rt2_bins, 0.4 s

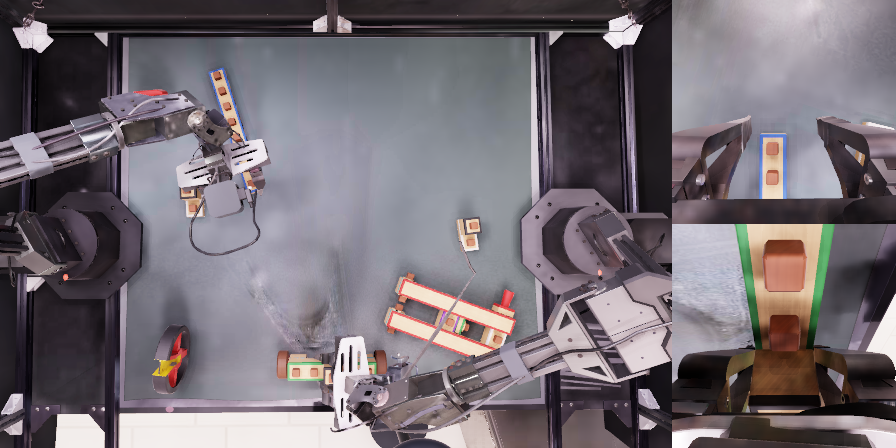R -232 22 53, -1 45 -89, -100 1 2, 31. L 88 161 74, -42 -14 -89, -30 95 -1, 54. Camera 0 -1 846, 4 -1 -100, -1 -100 1

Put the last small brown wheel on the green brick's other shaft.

0 128 128 128 128 128 128 255 128 128 121 128 128 128 0
